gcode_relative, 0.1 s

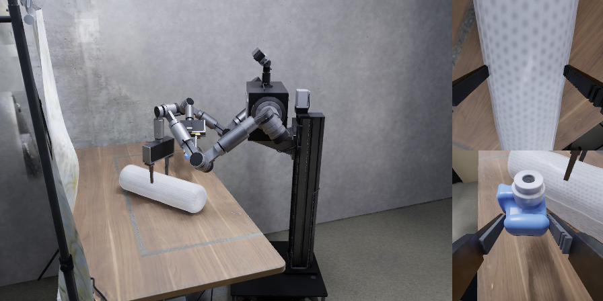R 454 54 161, -7 78 -62, 100 9 -1, 49. L 573 271 113, 6 -5 -100, -55 -84 1, 89. Base. Head 0 46. Camera 250 1910 841, 1 -94 -34, -100 -1 0

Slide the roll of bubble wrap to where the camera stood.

T1 G91 G1 X-0.2 Y0.5 Z0.1 A0.0 B0.0 C0.0 S6.4
T2 G91 G1 X0.3 Y0.6 Z0.1 A0.0 B0.0 C0.0 S78.3
